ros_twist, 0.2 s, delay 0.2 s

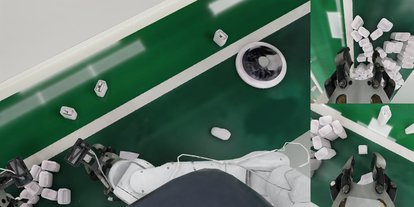R 404 62 63, 62 33 -71, 47 -88 0, 50. L 420 276 120, 15 -33 -93, -99 -7 -13, 61. Camera 176 -19 1035, 27 -16 -95, -51 -86 0

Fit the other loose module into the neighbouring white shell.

right_twist: {linear: {x: 0.015, y: 0.005, z: -0.030}, angular: {x: 0.00, y: 0.00, z: 0.00}}
right_gripper: {position: 0.051}
left_twist: {linear: {x: 0.001, y: 0.000, z: 0.002}, angular: {x: 0.00, y: 0.00, z: 0.00}}
left_gripper: {position: 0.062}
